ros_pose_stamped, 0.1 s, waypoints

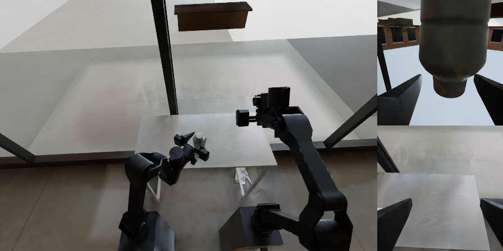R 353 -247 340, 76 1 -65, 2 -100 0, 86. L 373 -26 171, 80 -60 1, 60 80 -2, 67. Camera -95 23 845, 63 0 -78, -4 -100 -3
right_pose: {position: {x: 0.3528, y: -0.2465, z: 0.3403}, orientation: {x: -0.908, y: -0.007, z: -0.419, w: 0.004}}
right_gripper: {position: 0.0860}
left_pose: {position: {x: 0.3730, y: -0.0260, z: 0.1711}, orientation: {x: 0.216, y: 0.671, z: -0.228, w: 0.672}}
left_gripper: {position: 0.0666}

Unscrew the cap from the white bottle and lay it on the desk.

right_pose: {position: {x: 0.3528, y: -0.2465, z: 0.3404}, orientation: {x: -0.907, y: 0.035, z: -0.418, w: 0.026}}
left_pose: {position: {x: 0.3734, y: -0.0261, z: 0.1721}, orientation: {x: 0.217, y: 0.672, z: -0.227, w: 0.670}}
left_gripper: {position: 0.0594}
